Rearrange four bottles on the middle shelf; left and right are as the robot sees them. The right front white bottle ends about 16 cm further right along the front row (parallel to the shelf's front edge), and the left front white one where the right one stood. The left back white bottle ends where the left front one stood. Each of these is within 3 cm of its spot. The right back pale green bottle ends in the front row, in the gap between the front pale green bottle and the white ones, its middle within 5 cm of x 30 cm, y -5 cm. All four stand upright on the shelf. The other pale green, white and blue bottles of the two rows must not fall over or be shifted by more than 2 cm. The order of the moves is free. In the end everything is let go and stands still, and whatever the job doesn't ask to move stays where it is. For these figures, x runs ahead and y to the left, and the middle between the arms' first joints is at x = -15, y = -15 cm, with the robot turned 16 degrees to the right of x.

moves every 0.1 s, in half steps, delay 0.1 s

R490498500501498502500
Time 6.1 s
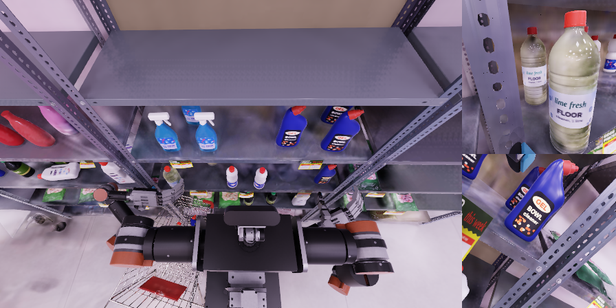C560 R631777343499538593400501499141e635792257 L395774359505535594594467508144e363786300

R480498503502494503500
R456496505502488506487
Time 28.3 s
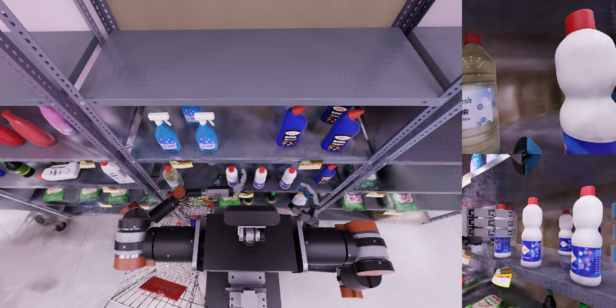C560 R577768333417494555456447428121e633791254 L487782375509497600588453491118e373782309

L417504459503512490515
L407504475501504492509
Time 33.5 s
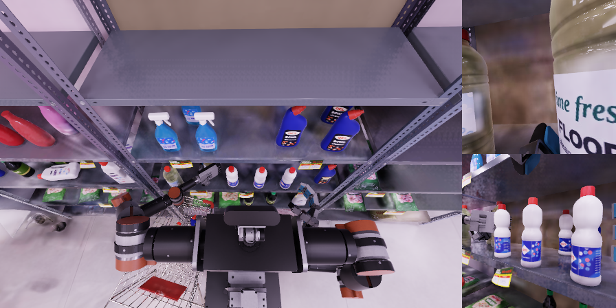C560 R577768333417494555456447428121e633791254 L455781402455502589579455541021e362771315

L492506449500532500490
L492506459500526500490
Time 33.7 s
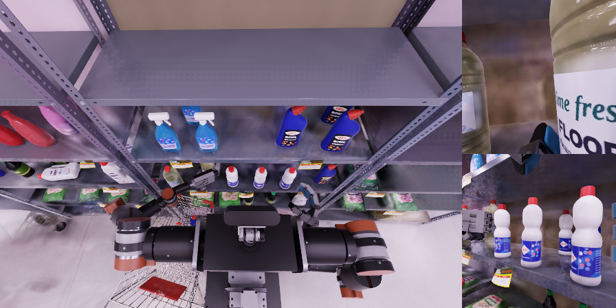C560 R577768333417494555456447428121e633791254 L455781396468502595584455529021e357772309

L495508469498520501490
L495510476498516501490
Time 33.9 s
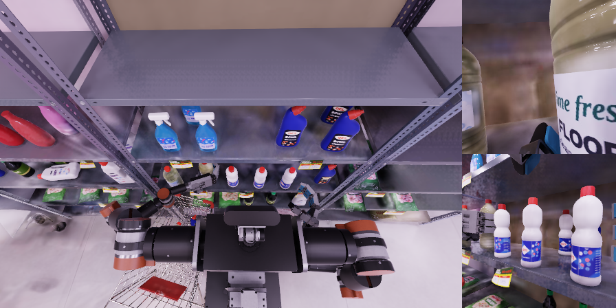C560 R577768333417494555456447428121e633791254 L455781391477502597587455521021e354771306

L495508486500510500490
L497510492500504500490
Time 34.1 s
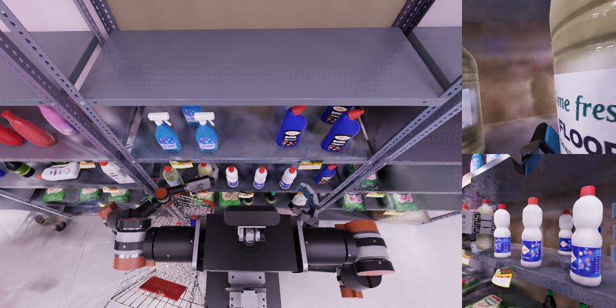C560 R577768333417494555456447428121e633791254 L454782389482502598588455517021e352771305

L499510496
L499510498
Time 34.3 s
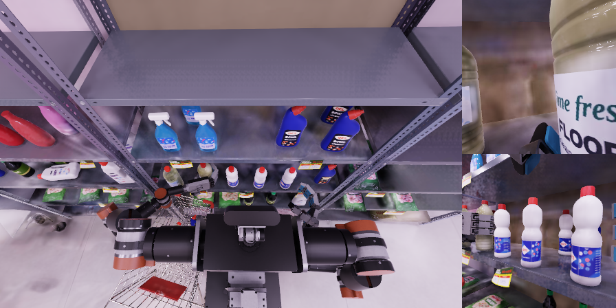C560 R577768333417494555456447428121e633791254 L454783389483502599588455516021e352771304

L500506500499500498540
L500504500499500498540
